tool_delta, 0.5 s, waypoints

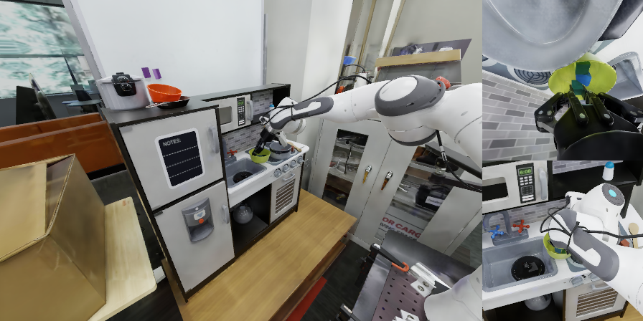R 52 440 881, -53 84 10, -17 1 -99, 24. Camera 479, -3 48 88, 100 5 0

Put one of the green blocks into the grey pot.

R504491415499501501476
